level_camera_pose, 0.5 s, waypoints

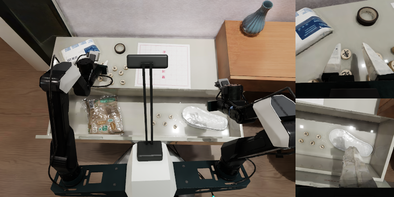R 307 859 273, -6 88 47, 99 0 12, 0. L -253 895 513, 19 51 84, 98 -1 -21, 41. Camera 1230, -1 95 32, 100 1 0
R577715318494588547599500512000 L437724378519551584598499479041

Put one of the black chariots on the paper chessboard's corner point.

L435727380519550584598500478041
